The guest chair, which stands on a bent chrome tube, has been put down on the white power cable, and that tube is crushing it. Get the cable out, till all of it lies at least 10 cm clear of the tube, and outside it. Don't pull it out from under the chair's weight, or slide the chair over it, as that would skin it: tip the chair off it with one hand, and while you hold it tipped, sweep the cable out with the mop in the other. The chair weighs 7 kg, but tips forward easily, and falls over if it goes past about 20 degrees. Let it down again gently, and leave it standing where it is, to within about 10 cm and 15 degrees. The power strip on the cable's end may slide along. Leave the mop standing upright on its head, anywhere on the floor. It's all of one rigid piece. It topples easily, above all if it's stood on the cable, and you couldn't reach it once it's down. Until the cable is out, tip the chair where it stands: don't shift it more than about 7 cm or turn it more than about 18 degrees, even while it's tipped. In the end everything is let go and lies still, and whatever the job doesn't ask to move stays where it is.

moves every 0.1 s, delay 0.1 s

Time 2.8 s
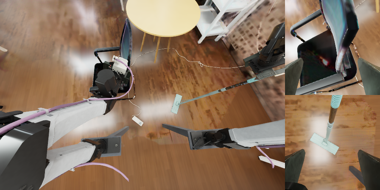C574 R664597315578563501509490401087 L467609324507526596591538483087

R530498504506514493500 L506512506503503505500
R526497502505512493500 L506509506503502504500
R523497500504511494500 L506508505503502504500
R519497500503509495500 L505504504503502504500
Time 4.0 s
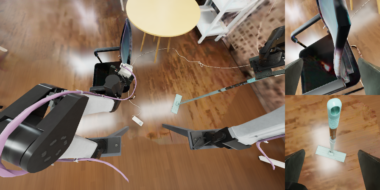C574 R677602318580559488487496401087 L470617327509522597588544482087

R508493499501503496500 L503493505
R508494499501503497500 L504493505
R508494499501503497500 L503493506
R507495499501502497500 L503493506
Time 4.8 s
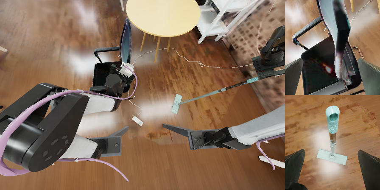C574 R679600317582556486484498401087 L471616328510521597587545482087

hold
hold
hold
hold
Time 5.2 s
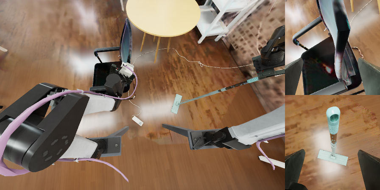C574 R680600318582556486484499401087 L471616328510521597587545482087

hold
R506506498 L498505507
R512510497499500498500 L497510513
R518519492497500498500 L494521522
R520526488494499498500 L490529527
R524529486492499499500 L489531531
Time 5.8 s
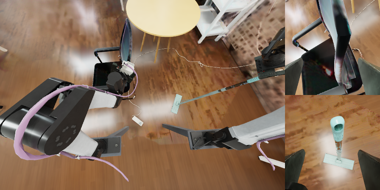C574 R685602319584553488483505402087 L470619333509520598587545483087

R525529485491498500500 L492529531
R520525487492498500500 L496522526
R515522489492498502500 L497518522
R511520492493498503500 L498515520
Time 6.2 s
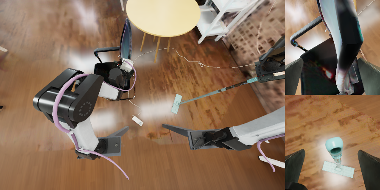C574 R695608316586549486482504402087 L468627343508520598588545484087

R511518494495498502500 L497516518
R510514497497497502500 L497516514
R506513497497497503500 L496517510
R503514497496497504500 L497515507
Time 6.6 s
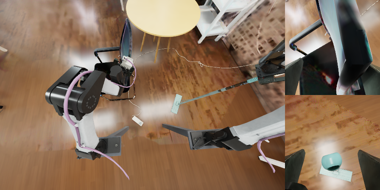C574 R700611314586548485482502402087 L468629350508519598588545484087

R502516498497497504500 L497514506
R503514499498497503500 L497514506
R503513499498498503500 L496515506
R500513499497498504482 L495513501498501500482
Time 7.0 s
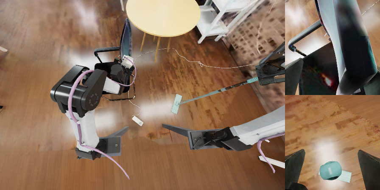C574 R702612314586548485482501402087 L468630353509518598588545484087

R498512500498498504482 L495512496498501500482
R497508502499497503460 L496510495498502500460
R497505502499498502460 L495509496498501500460
R497505501499498502460 L491508496499499500460
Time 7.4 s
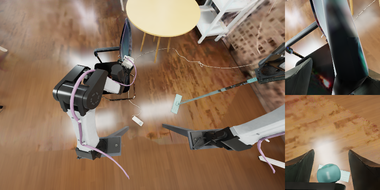C574 R702614313586549484482500402046 L470632353514520597587545479047

R497505501499498502464 L483504498500495500463
R497505501499498502476 L477502500500493501474
R497505501499498502478 L477501500500493499478
R497505501499498502478 L478501500500493498479
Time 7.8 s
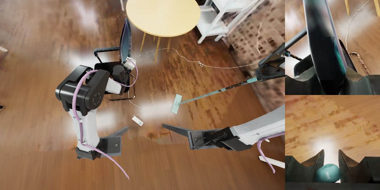C574 R702614313586549485483499402023 L473633352517521596585546475021

R497505501499498502478 L478502500500493498480
R498505501 L478501500500493498480
R498504501 L478501500500493498490
R498504500 L478502500500493498490
R498504500 L478501500500493498490
R498504500 L478501500500493498490
R498504500 L478502500500493498490
R498504500 L477502500500493498490
R498504500 L478501500500493498490
R498504500 L478501500500493498490
R498488501501501498490 L474502498500488496490
R498473502503503494490 L470502496500483493490
R499472502503504493490 L469502496500483493490
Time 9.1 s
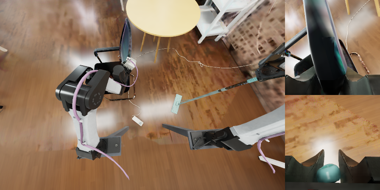C574 R703614313586549485483499401023 L473633352516521597585547476020

R490463506504505490490 L467501496500485493490
R480454512505506487490 L465500496500487493490
R482454511506507487490 L466500496500488493490
R480451512506507485490 L462499495500488492490
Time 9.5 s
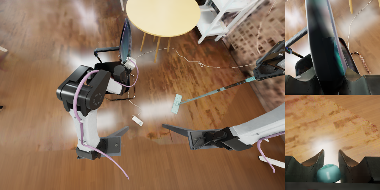C574 R698613315587548484483498401023 L472633352512520597586547479018

R478448514507507484490 L457497494499488491490
R479447514507507483490 L457497495499488491490
R477444516508507481490 L452494494499489491490
R476441516508507480490 L448493494499489490490
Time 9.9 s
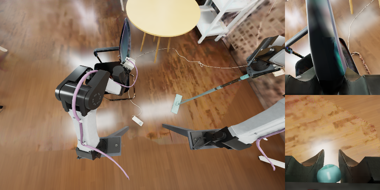C574 R688612319588544483483497402023 L471633351512520597586546480018

R484441514509507480490 L450493494498489490490
R488437516509507478490 L447493494498489489490
R491433515509508477490 L445492493498489488490
R487427516509506476490 L440492492498489488490
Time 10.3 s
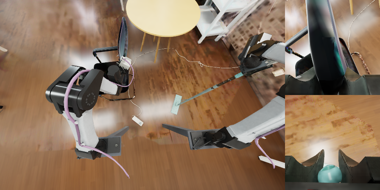C574 R677609321589543482483494402023 L465631351513519597587544479018

R482423517509503474490 L438491492497489487490
R492429513510504475490 L448495493497489488490
R491426508512502477490 L450496492497489488490
R488422505513500478490 L449497492497489487490
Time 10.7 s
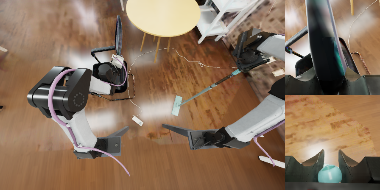C574 R668604325591539483486491401023 L456627350514519597589541479018

R493425502513501479490 L454499492496489488490
R498426500513502479490 L460501493496489488490
R506428497512503480490 L466502494497489489490
R507429495512504480490 L466503494497489489490
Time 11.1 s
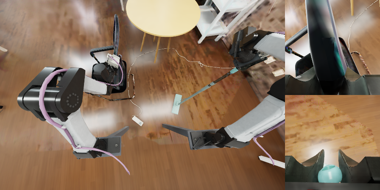C574 R663603326592537487489493401023 L452626349515519597590539479018

R494427492512499482490 L457501493496489487490
R494427492512499482490 L457501493496489487490
R497427494511500482490 L459501493496489488490
R491427492511498484490 L455501492496489487490
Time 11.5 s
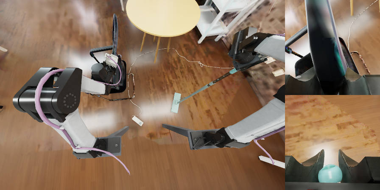C574 R660601325593537492493495400023 L450625349515519597590538479018

R494432492512499484490 L458502493496489487490
R482434490513495486490 L454502492496489486490
R474437489514492488490 L452502491496489485490
R475439490514492488490 L454503491495489486490
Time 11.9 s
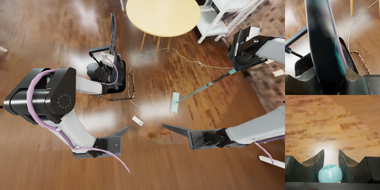C574 R654599323593537501502497400023 L445624348516518597591536478019

R472441491514491490490 L456504491495489485490
R470445491515491491490 L459505491495490486490
R468446490516492491490 L461507491495490485490
R467447490516492492490 L463507491495491485490
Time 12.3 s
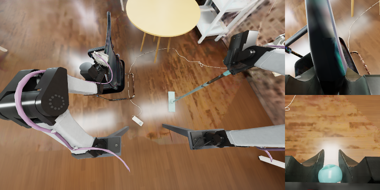C574 R641597319591538518520499402023 L439622348516518597592534479019

R467448490517492492490 L465507491494491485490
R467449490518493493490 L467508491494492486490
R481449494518498493490 L473508492495492487490
R481449495520498494490 L475509493494492487490
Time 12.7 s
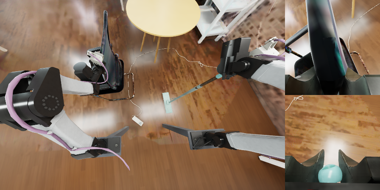C574 R626596316585540534537500407023 L434620347516517597593532480019

R477450493521497494490 L477510493494493487490
R469449492521495495490 L476509493494493487490
R481450496521499495490 L477509493494493487490
R481451497522500497490 L479510493494493487490
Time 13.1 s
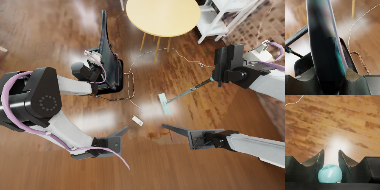C574 R615595312579540546550500413023 L432619347516516597593531480019

R477452494522498498490 L481510493494493487490
R469452493523496498490 L482510493494493487490
R481453496523500499490 L483511494494493487490
R481454497523500500490 L483511493494493487490
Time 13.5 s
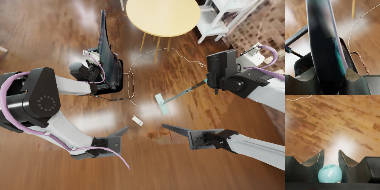C574 R604594309572540556561501421023 L431619347516516597593530480019

R477454496523499501490 L484511494494493487490
R469452494523496501490 L484511494494493487490
R480454497523500502490 L484511494494493487490
R480455498523500504490 L484511494494493487490
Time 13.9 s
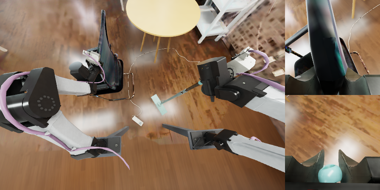C574 R593594306564540566571502429023 L431619347516516597593530480019

R476455498523499504490 L484511494494493487490
R468453497523496505490 L484511494494493487490
R478454499523499505490 L484511494494493487490
R478454500522500507490 L484511494494493487490
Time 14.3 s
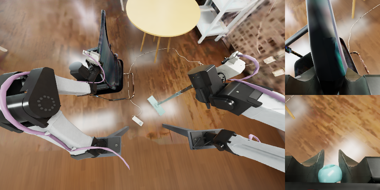C574 R582594303555539574580503440023 L431619347516516597593530480019

R474454500522499508490 L484511494494493487490
R466453500522496509490 L484511494494493487490
R474453504521499509490 L484511494494493488490
R472453506521499510490 L484511494494493488490
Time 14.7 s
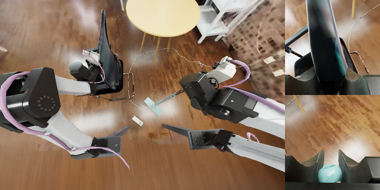C574 R573594300546539580586503449023 L431619347516516597593530480019

R466452508520498512490 L484511494494493487490
R458451508520495512490 L484511494494493487490
R467452510519498513490 L484511494494493488490
R464450512518498514490 L484511494494493488490
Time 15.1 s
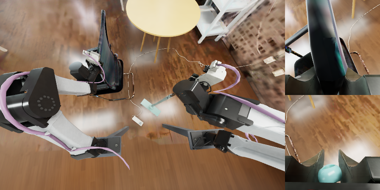C574 R562594297534540585592505461023 L431619347516516597593530480019

R460449513517497515490 L484511494494493487490
R452449513516495516490 L484511494494493488490
R462449512516498516490 L484511493494493488490
R460448514515498518490 L484511494494493488490
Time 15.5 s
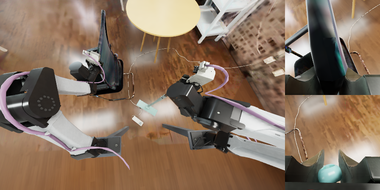C574 R550594297522540589596507473023 L431619347516516597593530480019

R456447515515497519490 L484511494494493488490
R450445516515495520490 L483511494494493488490
R459445515514498520490 L484511494494493488490
R459443516513498521490 L484511494494493488490
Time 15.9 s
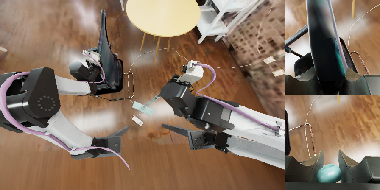C574 R539594298510540591598510485023 L431619347516516597593530480019

R454442518513497522490 L484511494494493488490
R448441519513495524490 L484511494495493488490
R460441516512498523490 L484511494495493488490
R470441513511501522490 L484511493494493487490
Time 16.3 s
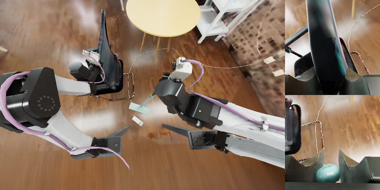C574 R528593301499540591599514495023 L431619347516516597593530480019

R464438516511500524490 L484512493494493487490
R454438520512498526490 L484511494494493488490
R461438518512501526490 L484511494494493488490
R458433519511500528490 L484511494494493488490
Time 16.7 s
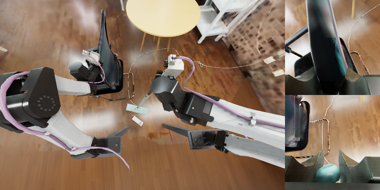C574 R520594302490541591599515504023 L431619347516516597593530480019

R467432516511502528490 L484511494495493488490
R473434514510504527490 L484511494495493488490
R479435512510506526490 L484511493494493487490
R469433518510504528490 L484512493494493487490
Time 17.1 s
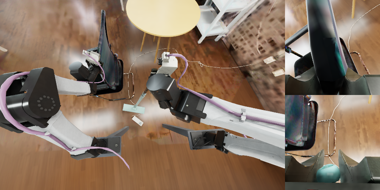C574 R514592304484540590598518509023 L431619347516516597593530480019

R471435518510504527490 L484511494494493488490
R462432521510502529490 L484511494494493488490
R467430517510503529490 L484511494495493488490
R473429515510504529490 L484511494495493488490
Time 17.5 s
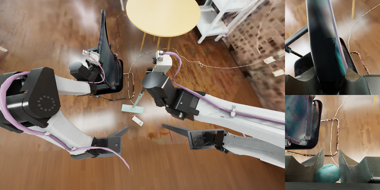C574 R509593306480540590597519513023 L431619347516516597593530480019

R480428512509506529490 L484511493494493488490
R483428512509507529490 L484512493494493487490
R484429512509508528490 L484511494494493488490
R485430512509508528490 L484511494494493488490
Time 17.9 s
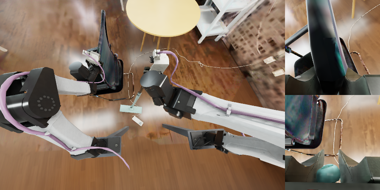C574 R506593306477540589597520515023 L431619347516516597593530480019

R473430517509505529490 L484511494494493488490
R475438515507504527490 L484511494495493488490
R466449517505502526490 L484511494495493488490
R459465518502500524490 L484511493494493488490
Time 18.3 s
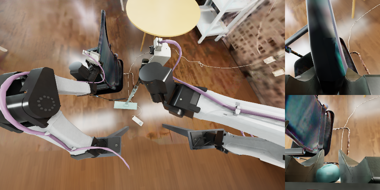C574 R501581309474531592594529517023 L431619347516516597593530480019

R457478518500498521490 L484512493494493487490
R455487517498497519490 L484511494494493488490
R453491516498496518490 L484511494494493488490
R461491512498497517490 L484511494495493488490
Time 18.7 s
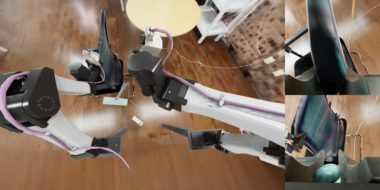C574 R489577315470526592591537519023 L431619347516516597593530480019

R464492512498499517490 L484511494495493488490
R462491513498499518490 L484511493494493488490
R463493515498500519490 L484512493494493487490
R467495515497500519490 L484511494494493488490
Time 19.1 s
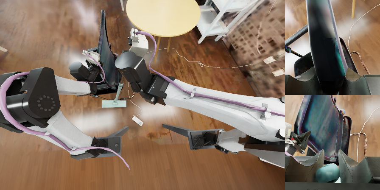C574 R480583319467527591591536522023 L431619347516516597593530480019

R474494516497500519490 L484511494494493488490
R480491518497500520490 L484511494495493488490
R488498514497501519490 L484511494495493488490
R494506509497501517490 L484511493494493488490
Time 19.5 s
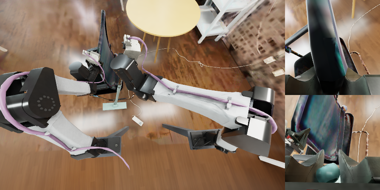C574 R475591322466529590590536523023 L431619347516516597593530480019

R495506504497501516490 L484512493494493487490
R499519499494501510490 L484511494494493488490
R501531498492501505490 L484511494494493488490
R502540497491500501490 L484511494495493488490
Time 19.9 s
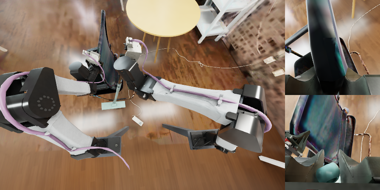C574 R475593324465526590589538524024 L431619347516516597593530480019

R503543496491500499490 L484511494495493488490
R503539496491499497490 L484511493494493488490
R503532497492499497490 L484512493494493487490
R502524497493499498490 L484511494494493488490
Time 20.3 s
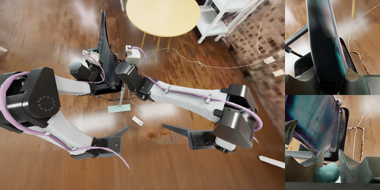C574 R476604323467533588592530523024 L431619347516516597593530480019

R500515499494501502490 L484511494494493488490
R499512500494501503490 L484511494495493488490
R499514499494501502490 L484511494495493488490
R499517499494501501490 L484511493494493488490
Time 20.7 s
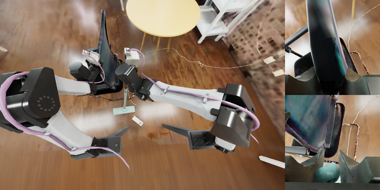C574 R477607322468536588594526524023 L431619347516516597593530480019

R499520499493501500490 L484512493494493488490
R500522499493500499490 L484511494494493488490
R500524498493500499490 L484511494494493488490
R499524498494500499490 L484511494495493488490
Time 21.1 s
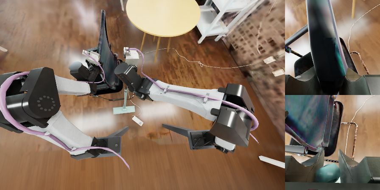C574 R477607323469538587594524523023 L431619347516517597593530480019

R499523498494500499490 L484511494495493488490
R500523498494500500490 L484511494494493488490
R500523498494500500490 L484512493494493488490
R500523497494500500490 L484511494495493488490
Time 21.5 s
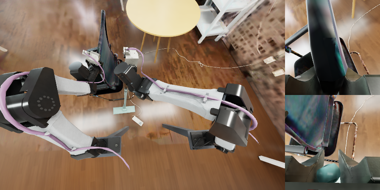C574 R477607323469538587594524523023 L431619347516517597593530480019

R500524497494500500490 L484511494494493488490
R500523497494500500490 L484512493494493488490
R500522496494500500490 L484511494495493488490
R500521495495500500490 L484511494495493488490
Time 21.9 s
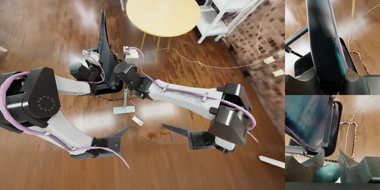C574 R477607324470539587595524522023 L431619347516517597593530480019

R499521493495499500490 L484512493494493488490
R499520493495499500490 L484512493494493488490
R499520493496499500490 L484512493494493488490
R498519493496499500490 L484511494494493488490
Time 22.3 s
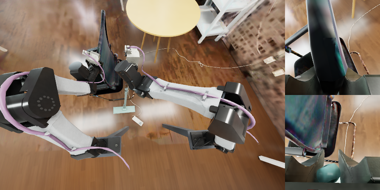C574 R478607325471539587595524521023 L431619347516517597593530480019

R498520492496499500490 L484511493494493488490
R503518494496499500490 L484511494495493488490
R509517495496499500490 L484511494495493488490
R517517496496499501490 L484511493494493488490
R523515495497499501490 L484512493494493488490
R529514495497498499490 L484511494495493488490
R532512496498498498490 L484511494495493488490
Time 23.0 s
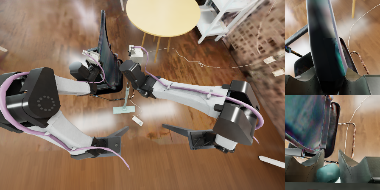C574 R483608326471538588594526520023 L431619347516517597593530480019

R538511497499498496490 L484512493494493488490
R543510498500498494490 L484512493494493487490
R535509497500498492490 L484512493494493488490
R538509498501498491490 L484511493494493488490
